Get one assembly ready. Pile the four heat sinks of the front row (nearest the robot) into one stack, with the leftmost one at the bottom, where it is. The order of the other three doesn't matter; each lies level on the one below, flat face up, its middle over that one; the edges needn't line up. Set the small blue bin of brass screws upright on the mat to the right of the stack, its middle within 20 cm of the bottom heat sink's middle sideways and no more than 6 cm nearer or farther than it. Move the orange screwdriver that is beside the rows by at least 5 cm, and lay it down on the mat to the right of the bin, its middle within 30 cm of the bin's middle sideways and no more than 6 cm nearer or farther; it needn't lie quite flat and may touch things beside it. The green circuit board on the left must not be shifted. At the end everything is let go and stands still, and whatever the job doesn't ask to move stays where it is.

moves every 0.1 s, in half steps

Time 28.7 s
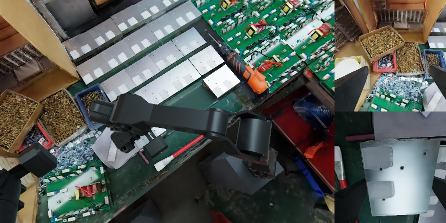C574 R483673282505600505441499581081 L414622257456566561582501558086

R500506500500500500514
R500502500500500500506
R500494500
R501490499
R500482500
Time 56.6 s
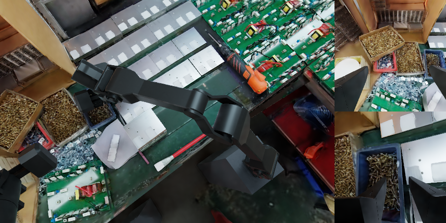C574 R446671311457587523584529547031 L414622257456566561582501558086

R499524493500500503500
R497524494
R497524494501498501500
R499524496
R499526499501498501500
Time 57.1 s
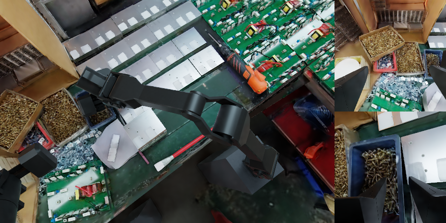C574 R446677310455586523583530547031 L414622257456566561582501558086

R500522500500498503492
R500520500500500500492
R500512500500500500475
R500506500500500500477
R500500500500500500489
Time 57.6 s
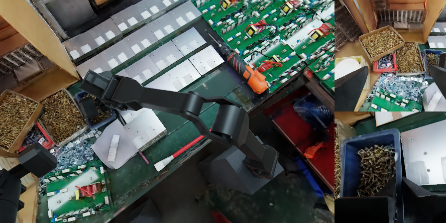C574 R446680310454586523582531548005 L414622257456566561582501558086

R500500500500500500495
R501498499500500500495
R501494499500500500495
R500484500
R500474500
R497466503
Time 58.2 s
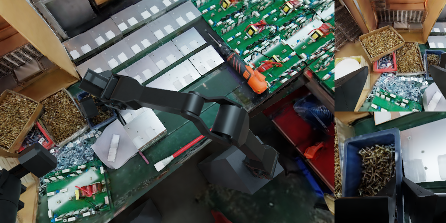C574 R447678310456587523583529547005 L414622257456566561582501558086

R495462507
R495460510
R497462511
R495466513
R495468518
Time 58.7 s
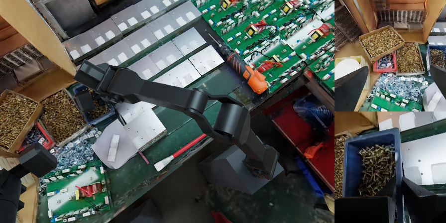C574 R446671312456587523583529547005 L414622257456566561582501558086

R495478515
R495486513
R495490510
R495490507
R494488508
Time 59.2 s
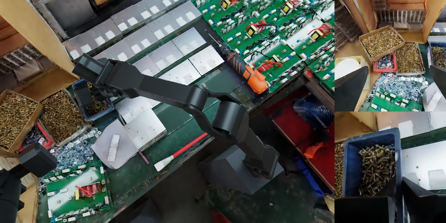C574 R446670315456587523583530547005 L414622257456566561582501558086

R495488507
R495490507
R496490504
R497490503
R497492500
R497492500
R497490500
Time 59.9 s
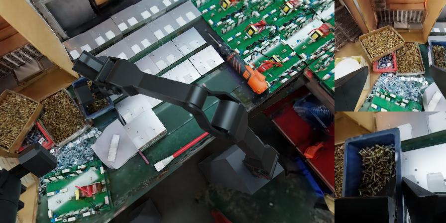C574 R446669316456587523583530547005 L414622257456566561582501558086

R497492500
hold
hold
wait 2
R506498503
R521494511
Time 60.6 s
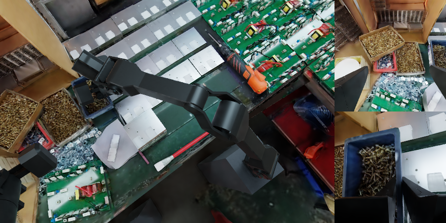C574 R446668316455586523583530547005 L414622257456566561582501558086

R543490523500498497495
R566486534
R587482537500496497495
R606484536
R619484533501496499495
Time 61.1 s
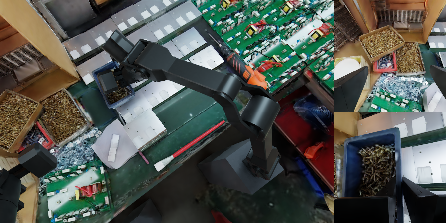C574 R467663325456587522582529549005 L414622257456566561582501558086

R630488525
R635494512500494500495
R637500500
R635508488501496501495
R627514476504496502495
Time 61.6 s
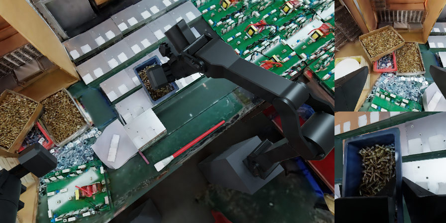C574 R501662326454586521580530551005 L414622257456566561582501558086

R616520467503496503495
R604526463503496503495
R590528462503496503495
R571528462
R555524466503498503495
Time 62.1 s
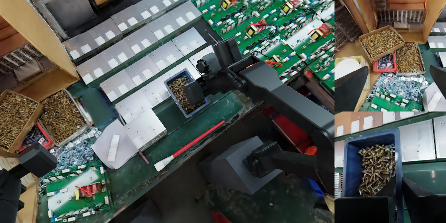C574 R524667317451584522578530555005 L414622257456566561582501558086

R538520474
R521512484
R507504493
hold
hold
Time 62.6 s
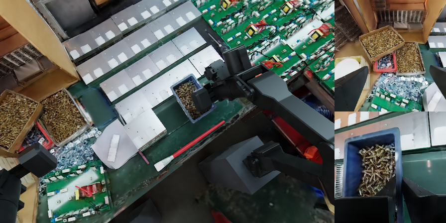C574 R528669314450584523577531555005 L414622257456566561582501558086

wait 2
R505510493
R508516488
R509522486
R508522488
R505524493
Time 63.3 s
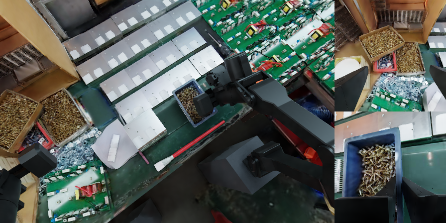C574 R530673311450584523578531555005 L414622257456566561582501558086

R504522496
R503516497
R501514499
R501516499
R501518499
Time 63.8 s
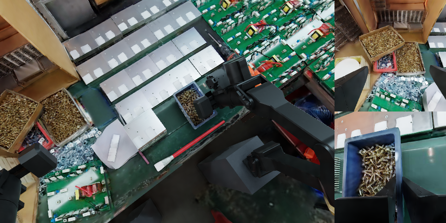C574 R530678311450584523578531555005 L414622257456566561582501558086

R500510500
R500508500
R500508500
R500506500501500499525
R501504499500500497525
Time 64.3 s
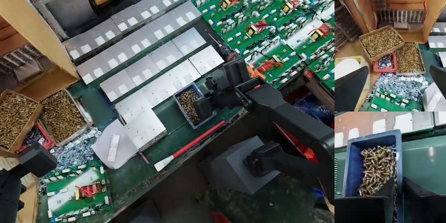C574 R530679311450583524577531555020 L414622257456566561582501558086

R500500497499500499521
R501496499
R503488500
R503480500
R504478499498500483528
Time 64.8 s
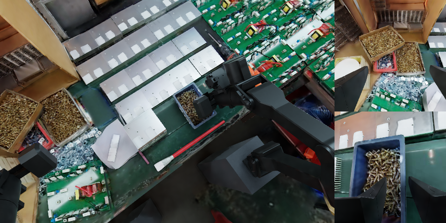C574 R530675311451584523577530556037 L414622257456566561582501558086

R504478499497500467528
R504490499498500474515
R504500499498500491500
R503504497
R501504499
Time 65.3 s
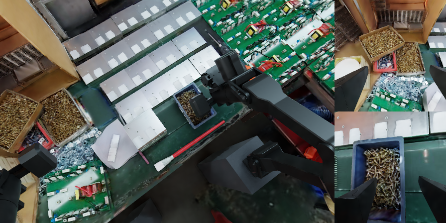C574 R530673311462590522580521556059 L414622257456566561582501558086

hold
R503504500
R501504499
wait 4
R509500510502500496500
R531498537504502480500
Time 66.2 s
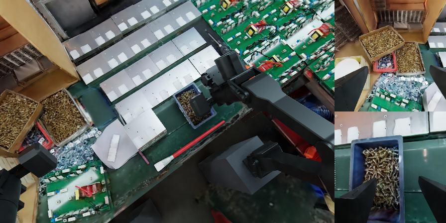C574 R531673312464591522581518556059 L414622257456566561582501558086

R559496568505502463500
R588494591504502451500
R611494596499500442500
R623492588492498440500
R620494572486494445500
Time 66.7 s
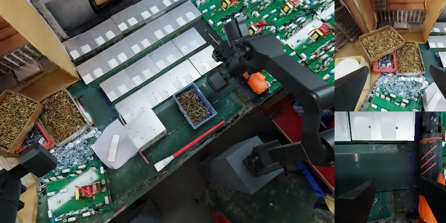C574 R556672334507598520580483557059 L414622257456566561582501558086

R601494552485494457500
R565496530490496474500
R525498513496498490500
R504498504
hold
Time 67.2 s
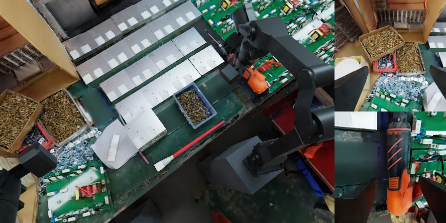C574 R567672339522596515575474561059 L414622257456566561582501558086

hold
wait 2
R503510503501502499500
R505522506
R507526507503504497500
R507524507502504496500
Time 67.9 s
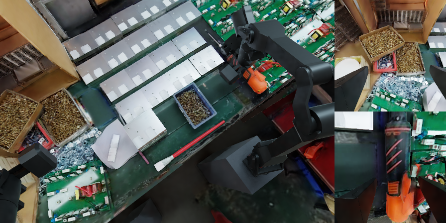C574 R568675340523596516576472559059 L414622257456566561582501558086

R507526507502504496500
R508526506502504496500
R508524506
R507524505503504497500
R506516503
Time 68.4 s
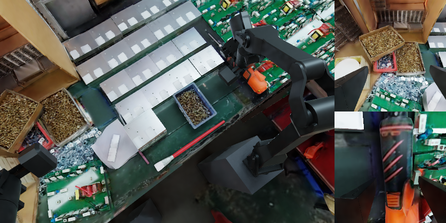C574 R570681342526595517577469556059 L414622257456566561582501558086

R504512502
R503512503
R501510501500500500461
R501504501500500500461
R500500500500500500477
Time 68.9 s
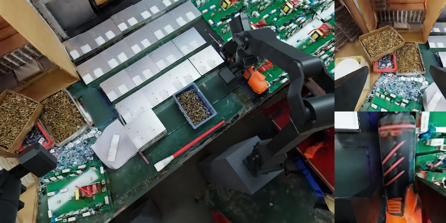C574 R570683342527595517577468556039 L414622257456566561582501558086

R501496501500500500481
R497496497500502500482
R494494497500506500482
R492494491500508500490
R495492491501508501490
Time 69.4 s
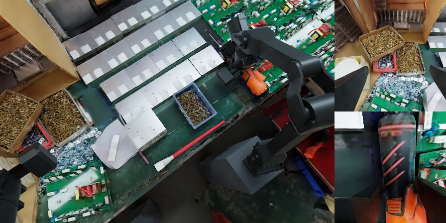C574 R569683341527595515579469553039 L414622257456566561582501558086

R495492491501508501490
R496492496
R498488491501506499490
R496482487501508499490
R498476486501508499490
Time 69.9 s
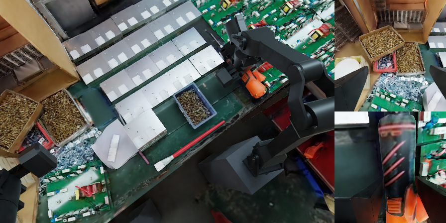C574 R568681338528595513582469548039 L414622257456566561582501558086

R499474487501508499490
R500482497
R501490501
R500496503
hold
R500496503
R503496503
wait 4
R498500489500506500490
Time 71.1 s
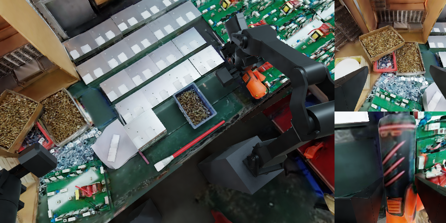C574 R568678336529595513583468546039 L414622257456566561582501558086

R497498479500514500490
R497500473500516500490
R497502473500516500490
R497502473500516500490
R497502473499516501490
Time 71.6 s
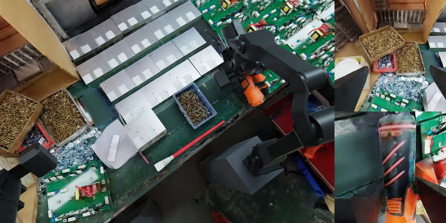C574 R567677330531595509589468534039 L414622257456566561582501558086

R497506473499516501490
R497508473500516500490
R496514474500510500490
R497516479
R498520486
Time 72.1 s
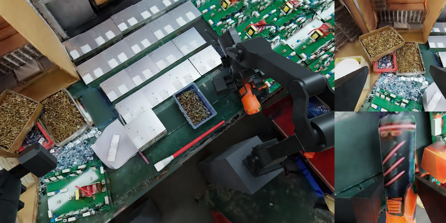C574 R566680324531595506591468526039 L414622257456566561582501558086

R499524490
R500520494
R500512497
R501506499500502500524
R500502500500500500524
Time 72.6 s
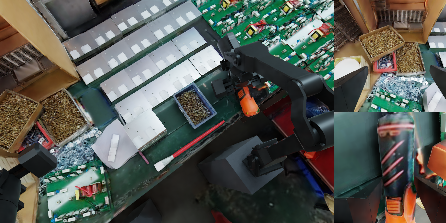C574 R566683324531595507591468526053 L414622257456566561582501558086

R499498499499500499519
R497496497
R496488496
R493480495
R490474495
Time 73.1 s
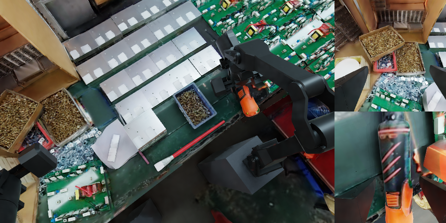C574 R565679324532594507591467526061 L414622257456566561582501558086

R490474495
R490474495
R490476495
R490474495
R490476495
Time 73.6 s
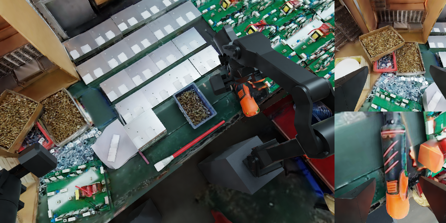C574 R563672323532594507591467526061 L414622257456566561582501558086

R490474495
R490474495
R494486497
hold
hold
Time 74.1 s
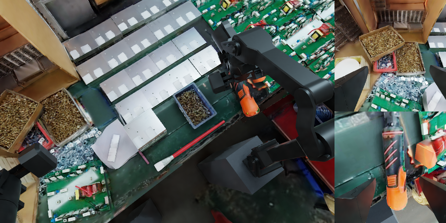C574 R561668323532594507591467526061 L414622257456566561582501558086

hold
R500504497
R500504497
hold
hold
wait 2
